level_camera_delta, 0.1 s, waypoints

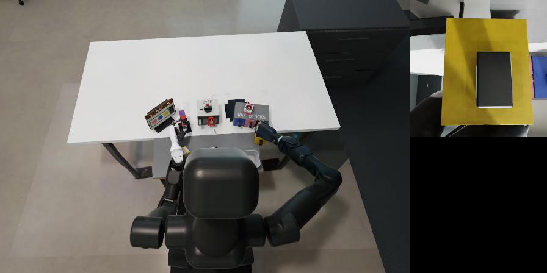R 286 1116 647, 10 51 86, -99 0 12, 56, tips 1 85 170, 0 157 180, -12 94 122, -29 102 125, -46 106 121. L -124 1059 639, 67 0 75, -75 -3 67, 22, tips -2 107 157, -2 155 161, 11 110 106, 31 106 108, 49 108 108. Camera 1174, -1 89 46, 100 1 0

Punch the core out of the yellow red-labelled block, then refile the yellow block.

R500501500501500500504t500501500i500499500 L503501488499500500478i500500500
